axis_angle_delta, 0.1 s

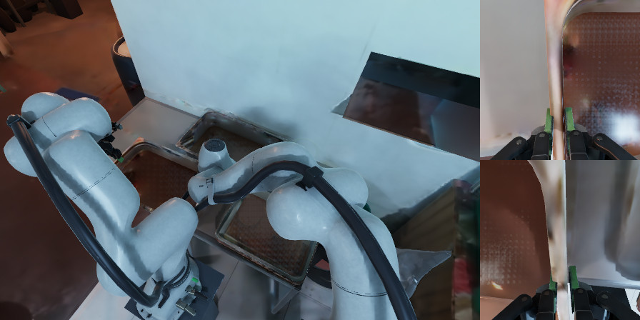R 305 351 105, -12 17 -98, 0 -99 -17, 17. L 297 822 103, 16 -18 -97, 0 -98 19, 17. Camera -90 -27 1066, 53 28 -80, 46 -89 0

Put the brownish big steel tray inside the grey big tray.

right position: 0.1 0.4 -0.2; rotation: 0.70 -0.18 0.69 0.5; gripper: 0.0
left position: 0.3 0.5 -0.2; rotation: 0.72 -0.62 -0.32 0.5; gripper: 0.0
